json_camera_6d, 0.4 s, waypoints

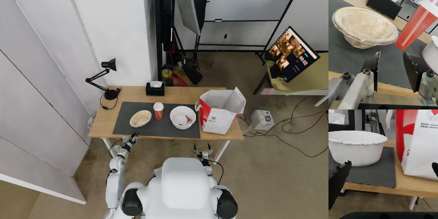R 291 262 1156, -1 -79 62, 100 -6 -6, 101. L -228 196 1210, 31 -56 77, 86 -17 -47, 33. Camera 1179, 0 -63 -78
{"right": {"position": [0.291, 0.262, 1.156], "rotation": [-0.080, -0.613, -0.786, 0.997, -0.060, -0.055], "gripper": 0.101}, "left": {"position": [-0.228, 0.196, 1.210], "rotation": [-0.398, -0.807, -0.435, 0.864, -0.172, -0.472], "gripper": 0.033}}

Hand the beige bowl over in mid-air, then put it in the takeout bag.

{"right": {"position": [0.291, 0.262, 1.156], "rotation": [-0.080, -0.613, -0.786, 0.997, -0.060, -0.055], "gripper": 0.101}, "left": {"position": [-0.296, 0.152, 1.259], "rotation": [-0.574, -0.819, 0.016, 0.667, -0.479, -0.571], "gripper": 0.032}}
